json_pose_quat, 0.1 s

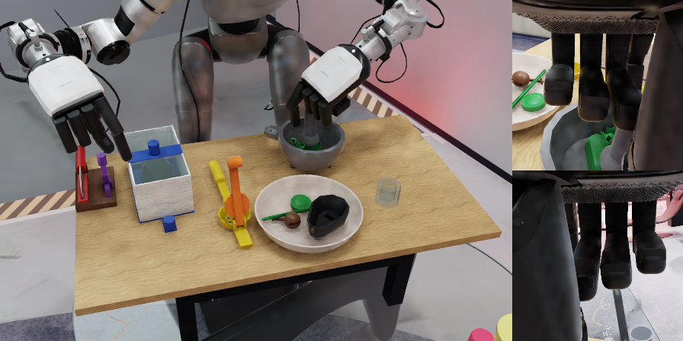R 209 -294 360, 15 39 -91, 91 31 29, 46, tips 6 82 206, -10 180 199, -14 78 131, -32 79 122, -51 87 115. L 77 92 270, -55 -8 -83, -18 98 3, 52, tips -54 -83 192, -71 -186 184, -50 -79 119, -66 -78 108, -83 -83 96. Camera 949 -281 874, -76 22 -62, 28 96 0
{"right": {"position": [0.209, -0.294, 0.360], "rotation": [0.045, -0.549, -0.809, -0.207], "gripper": 0.046, "thumb": [0.006, 0.082, 0.206], "index": [-0.010, 0.180, 0.199], "middle": [-0.014, 0.078, 0.131], "ring": [-0.032, 0.079, 0.122], "little": [-0.051, 0.087, 0.115]}, "left": {"position": [0.077, 0.092, 0.270], "rotation": [0.290, 0.092, -0.952, 0.015], "gripper": 0.052, "thumb": [-0.054, -0.083, 0.192], "index": [-0.071, -0.186, 0.184], "middle": [-0.050, -0.079, 0.119], "ring": [-0.066, -0.078, 0.108], "little": [-0.083, -0.083, 0.096]}}

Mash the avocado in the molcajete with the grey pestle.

{"right": {"rotation": [0.045, -0.549, -0.808, -0.208], "gripper": 0.054, "thumb": [0.006, 0.083, 0.207], "index": [-0.010, 0.179, 0.199]}, "left": {"position": [0.077, 0.090, 0.271], "rotation": [0.291, 0.091, -0.952, 0.019], "gripper": 0.062}}
